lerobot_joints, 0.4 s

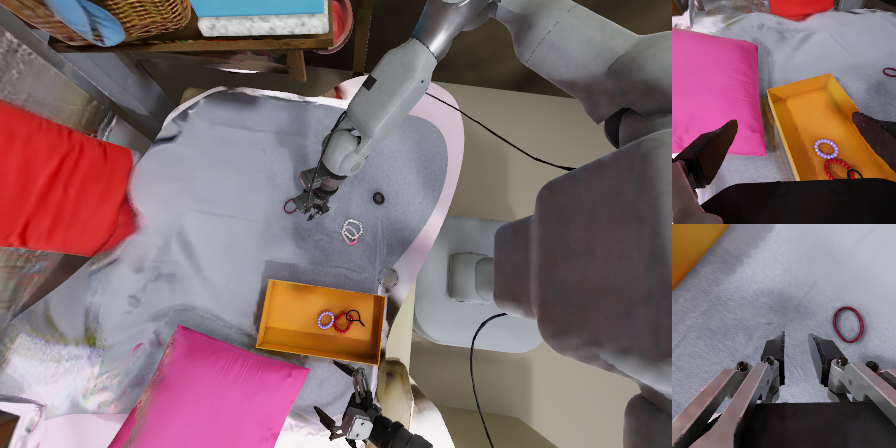R joints 19 48 -85 90 94 -31 10, 541 -99 97, 31 29 -91, 66 -75 -1, 25. L joints 102 -47 -54 -126 -45 34 9, 416 320 238, 77 -24 -59, -27 -96 3, 100. Camera 421 86 915, 3 -21 -98, -99 -15 0
{"right_j1.pos": 19.4, "right_j2.pos": 48.1, "right_j3.pos": -85.0, "right_j4.pos": 89.6, "right_j5.pos": 93.9, "right_j6.pos": -31.4, "right_j7.pos": 10.0, "right_grip.pos": 25, "left_j1.pos": 102.1, "left_j2.pos": -46.8, "left_j3.pos": -54.0, "left_j4.pos": -126.3, "left_j5.pos": -44.7, "left_j6.pos": 34.3, "left_j7.pos": 9.1, "left_grip.pos": 100}

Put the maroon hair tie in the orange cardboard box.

{"right_j1.pos": 18.1, "right_j2.pos": 51.9, "right_j3.pos": -89.5, "right_j4.pos": 75.6, "right_j5.pos": 92.0, "right_j6.pos": -26.5, "right_j7.pos": 1.0, "right_grip.pos": 26, "left_j1.pos": 102.1, "left_j2.pos": -46.8, "left_j3.pos": -54.0, "left_j4.pos": -126.3, "left_j5.pos": -44.7, "left_j6.pos": 34.3, "left_j7.pos": 9.1, "left_grip.pos": 100}
